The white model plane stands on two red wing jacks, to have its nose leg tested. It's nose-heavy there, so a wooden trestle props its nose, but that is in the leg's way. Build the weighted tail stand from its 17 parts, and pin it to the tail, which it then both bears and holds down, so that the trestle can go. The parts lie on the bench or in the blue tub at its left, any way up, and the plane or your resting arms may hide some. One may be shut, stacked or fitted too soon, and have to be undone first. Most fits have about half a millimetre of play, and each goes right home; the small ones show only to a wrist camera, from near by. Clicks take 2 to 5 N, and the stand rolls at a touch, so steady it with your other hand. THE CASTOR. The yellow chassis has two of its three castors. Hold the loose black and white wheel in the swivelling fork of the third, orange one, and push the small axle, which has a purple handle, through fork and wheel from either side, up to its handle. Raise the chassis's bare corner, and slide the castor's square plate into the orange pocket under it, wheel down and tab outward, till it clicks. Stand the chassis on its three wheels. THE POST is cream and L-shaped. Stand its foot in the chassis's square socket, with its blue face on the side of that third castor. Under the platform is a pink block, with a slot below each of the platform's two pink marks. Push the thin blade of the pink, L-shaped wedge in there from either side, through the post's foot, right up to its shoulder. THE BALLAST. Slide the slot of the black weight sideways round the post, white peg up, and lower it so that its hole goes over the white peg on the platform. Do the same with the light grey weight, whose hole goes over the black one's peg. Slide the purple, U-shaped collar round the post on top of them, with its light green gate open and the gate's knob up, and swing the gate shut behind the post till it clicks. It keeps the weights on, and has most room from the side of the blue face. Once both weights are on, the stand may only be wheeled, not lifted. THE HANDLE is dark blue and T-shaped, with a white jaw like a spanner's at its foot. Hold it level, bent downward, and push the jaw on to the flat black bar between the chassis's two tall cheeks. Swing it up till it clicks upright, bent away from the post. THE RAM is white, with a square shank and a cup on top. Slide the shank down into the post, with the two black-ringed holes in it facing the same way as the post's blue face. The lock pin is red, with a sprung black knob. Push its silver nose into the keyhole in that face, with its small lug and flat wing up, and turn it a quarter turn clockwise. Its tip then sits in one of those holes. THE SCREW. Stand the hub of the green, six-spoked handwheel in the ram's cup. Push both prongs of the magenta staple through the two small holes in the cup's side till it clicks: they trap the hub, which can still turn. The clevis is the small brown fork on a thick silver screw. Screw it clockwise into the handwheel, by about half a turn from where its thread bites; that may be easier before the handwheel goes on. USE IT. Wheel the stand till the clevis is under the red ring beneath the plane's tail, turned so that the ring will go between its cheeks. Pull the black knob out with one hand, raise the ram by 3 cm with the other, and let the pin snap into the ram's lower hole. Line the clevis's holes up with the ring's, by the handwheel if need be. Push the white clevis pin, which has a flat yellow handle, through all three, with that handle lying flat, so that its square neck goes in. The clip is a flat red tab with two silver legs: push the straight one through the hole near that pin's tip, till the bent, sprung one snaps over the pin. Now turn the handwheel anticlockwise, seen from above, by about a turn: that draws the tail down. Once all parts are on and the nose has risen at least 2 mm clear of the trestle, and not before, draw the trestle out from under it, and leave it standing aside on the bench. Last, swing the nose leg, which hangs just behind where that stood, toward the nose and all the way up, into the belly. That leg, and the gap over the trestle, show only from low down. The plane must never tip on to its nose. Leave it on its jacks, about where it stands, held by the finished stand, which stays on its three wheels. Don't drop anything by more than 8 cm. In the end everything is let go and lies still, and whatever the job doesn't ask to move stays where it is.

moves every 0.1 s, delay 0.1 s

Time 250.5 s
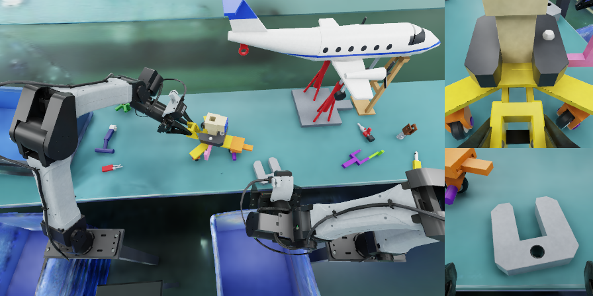C560 R533668316489548587599507509097 L475658358583550477474500404032

R516514502499487490500
R521518503498487488500
R520518504497488488500
R517520506497492489500
R514522507497495490500
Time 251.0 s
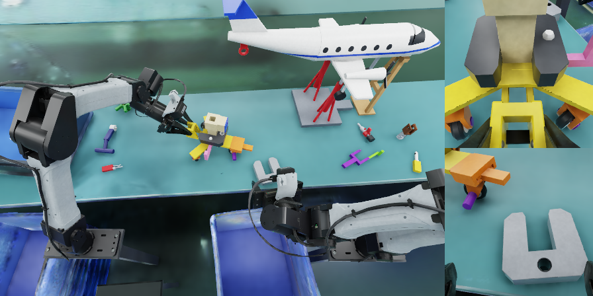C560 R534667318476546586597509523097 L475658358583550477474500404032

R511524507497497491500
R512527507496498490500
R512528507496498490500
R511527506496498492500
R512525503496498492500
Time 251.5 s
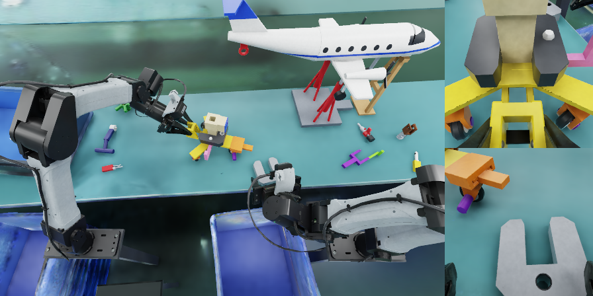C560 R534669322475545586597507525097 L475658358583550477474500404032

R513525502495498492500
R512524503496499492500
R512524503496499493500
R513525503495499492500
R514524502495500492500
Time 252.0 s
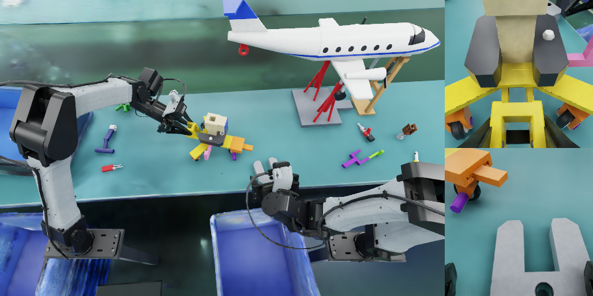C560 R534671324475546585597506525097 L475658358583550477474500404032

R513522500495500493500
R512519499496499494500
R511519499496499495500
R512519499496499495500
R513520498495499494500
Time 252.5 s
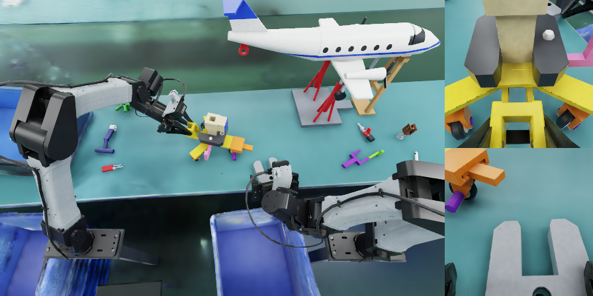C560 R534672325476546585597505525097 L475658358583550477474500404032

R513519497495500494485
R512518497495500494485
R509517496496499496493
R505515495495498497500
R506516495495498497500
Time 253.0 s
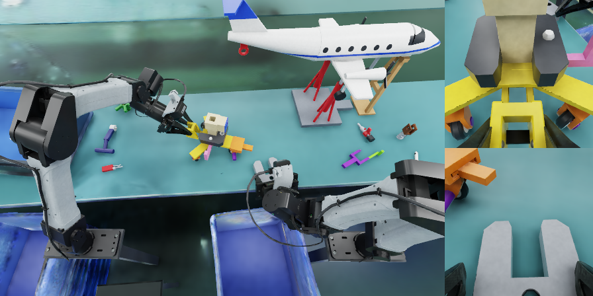C560 R536672326478545586597502524083 L475658358583550477474500404032

R505516495495498497500
R505516495495498497487
R505515495495499497487
R503515494494498499494
R501514493494497499500
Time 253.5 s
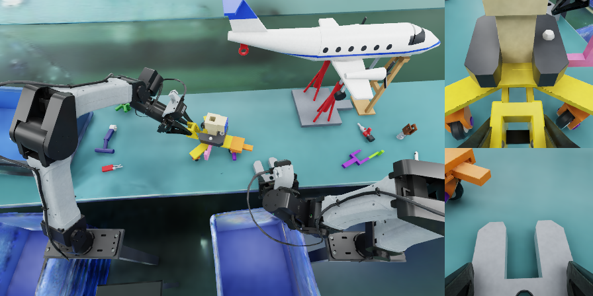C560 R537673326480545587597500522071 L475658358583550477474500404032

R501514493494497499500
R500514493494497499500
R501514493494497499500
R500514493494497499500
R500514493494497499500
R500514493494497499500
R500514493494497499500
R500514493494497499500
R500514493494497499500
R500514493494497499500
R500514493494497499500
R500514494494497499500
R500514493494497499500
R500514493494497499500
R501514493494497499500
R501510493494497498500
R502507491494497497500
R500501492494496499500
R498496493496496500500
R497496495497496500513
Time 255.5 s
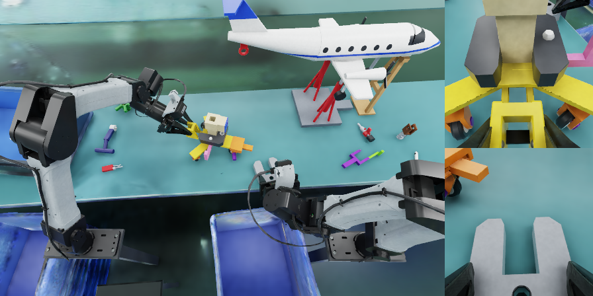C560 R537673326480548586597500523071 L475658358583550477474500404032

R496496496498497501513
R495496497499497501507
R496496498
R496496498
R497496498
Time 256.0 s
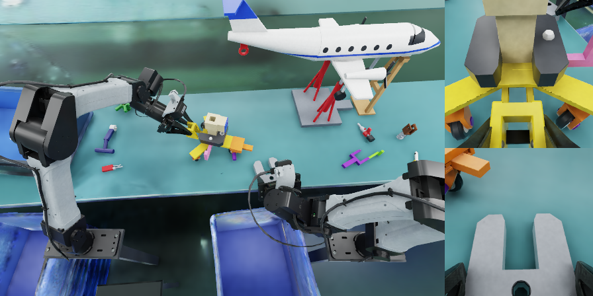C560 R538673325479550584597499524083 L475658358583550477474500404032

R497496498500499501514
R497496499500499501514
R499496500501501501507
R498491504503502502500
R499491505504503502500
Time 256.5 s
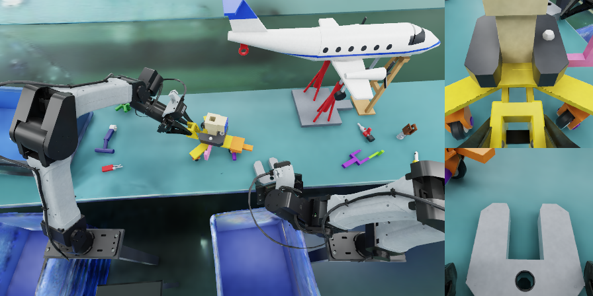C560 R537674323477553581596499528097 L475658358583550477474500404032

R499491505504503502500
R499491504504503502500
R498492504503502502500
R497493503502501502500
R496495502
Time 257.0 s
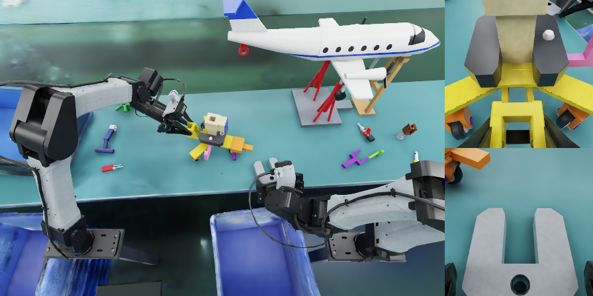C560 R538673324479551583597499526097 L475658358583550477474500404032

R497496501
R497497501
R497498501
R497498500
R499500500
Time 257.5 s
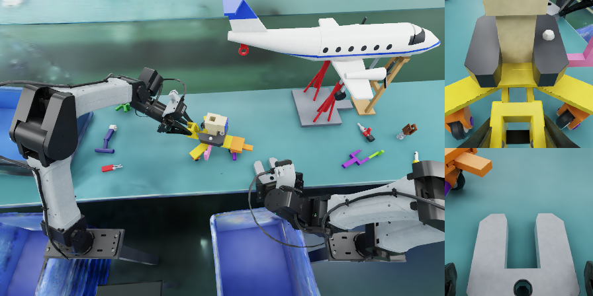C560 R537672325478550584597500525097 L475658358583550477474500404032

hold
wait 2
R501503501500500500500
R502505502500501501500
R504510501
R506515500
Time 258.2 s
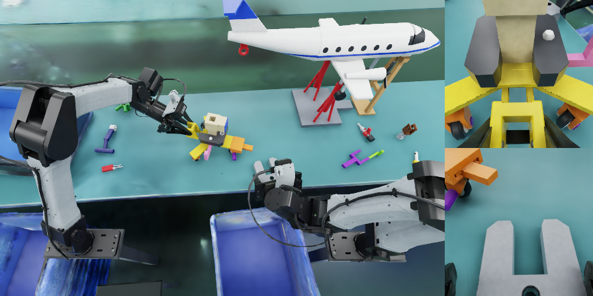C560 R536671325476548584597504525097 L475658358583550477474500404032

R508517499498501495500
R511519498498501494500
R511519498498501494500
R511520498498501494500
R511519497497500494500
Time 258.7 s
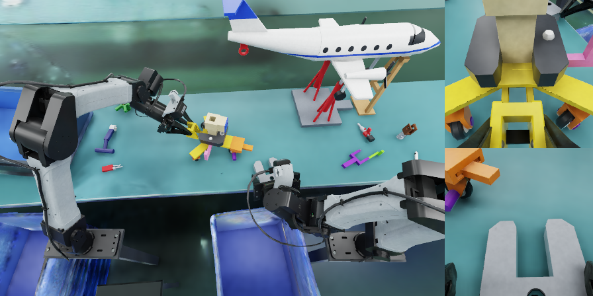C560 R535672326476547585597504525097 L475658358583550477474500404032

R511519496497500494500
R511519496496499494500
R511519496496499494500
R510519496496499494500
R511519496496499494500
R510518495496499495500
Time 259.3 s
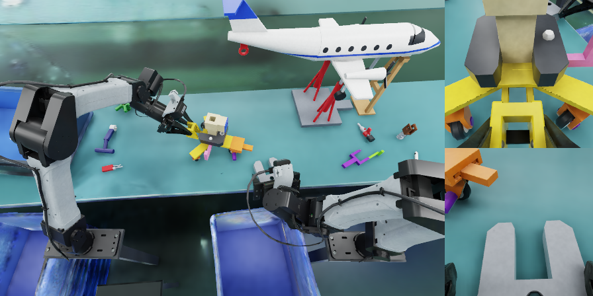C560 R535672326477546586597503524097 L475658358583550477474500404032

R510517495496499496500
R510517495496499496500
R510517495495499496500
R510517495495499495500
R510517495495499495500
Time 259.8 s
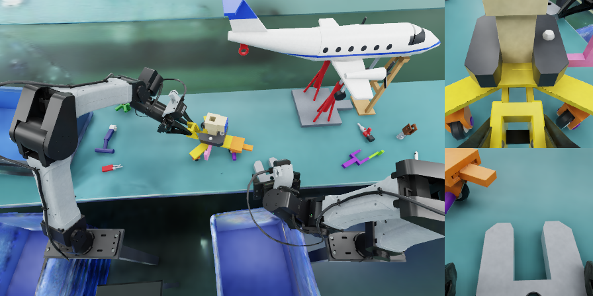C560 R535672326478546586597503524097 L475658358583550477474500404032

R509516495495499496500
R509516495495499496500
R509516495495499496500
R509516495496499496500
R509516495496499496500
R509517495495499496500
R510509495494499496500
R511501494494499496500
R508499495494499498500
R497486501500500506500
R495488503501501506500
R497492503502501504500
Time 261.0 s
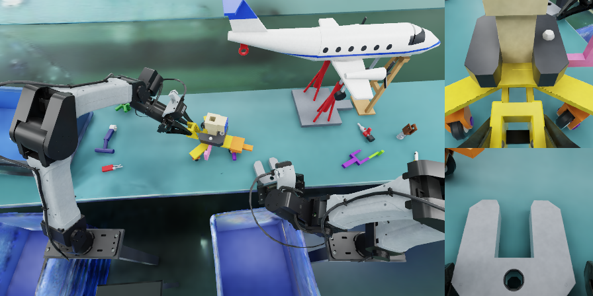C560 R539676324480554582597497526097 L475658358583550477474500404032

R497493503502501504500
R497494503502501504500
R499497503502501503500
R499499503502501502500
R500499502
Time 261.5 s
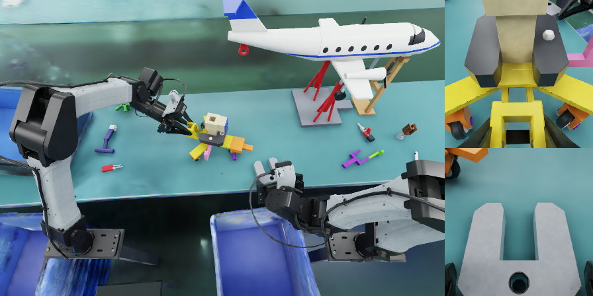C560 R538676324478553582597500526097 L475658358583550477474500404032

R500497502
R500495502
R499495502
R499495502
R499495502
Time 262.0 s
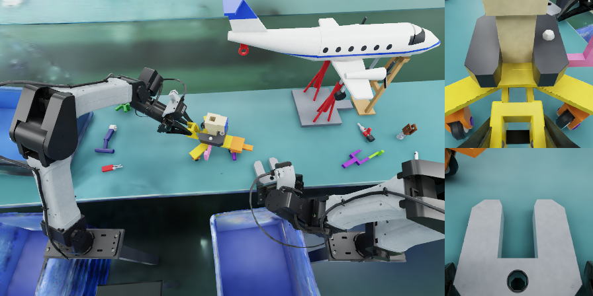C560 R539676324478553582597500526097 L475658358583550477474500404032

R500496502
R500496502
R501496502
R500497502
R500497501
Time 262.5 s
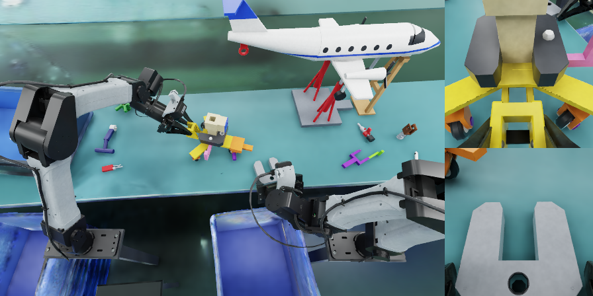C560 R538676324478552582597500526097 L475658358583550477474500404032

R500497501
R500498501
hold
hold
hold
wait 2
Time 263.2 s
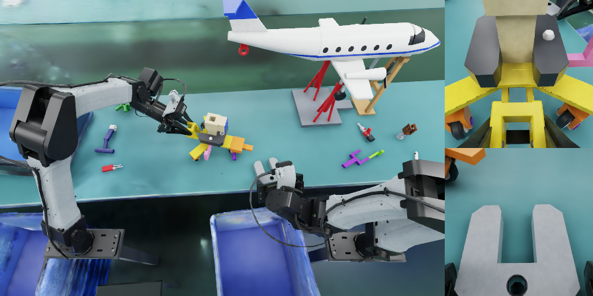C560 R539675325478552583597500525097 L475658358583550477474500404032

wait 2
R498502499
R496504498
R497506498
R498508498
R499508499500500499494
